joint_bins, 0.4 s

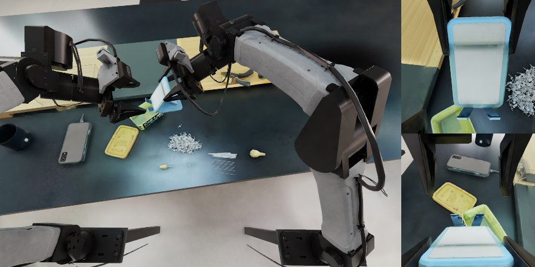R joints 32 134 125 -51 -58 -63, 375 97 150, -23 85 -47, 95 31 10, 59. L joints -3 89 66 -37 46 59, 353 171 144, 31 -73 -60, -95 -31 -11, 85. Camera 59 -3 518, 44 1 -90, 1 -100 -1

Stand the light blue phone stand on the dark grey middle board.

128 128 128 129 127 129 46 116 134 123 149 122 115 219
